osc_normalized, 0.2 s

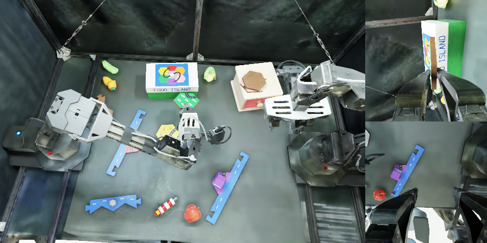R 3 -247 280, -1 -1 -100, 6 -100 1, 50. L 115 19 151, 94 3 -34, -34 -1 -94, 8. Camera -271 19 890, 41 1 -91, 5 -100 1

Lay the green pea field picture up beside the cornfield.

[0.000, 0.000, 0.000, 0.000, 0.000, 0.000, -0.69, -0.136, 0.073, -0.007, 0.001, 0.100, 0.017, 1.00]
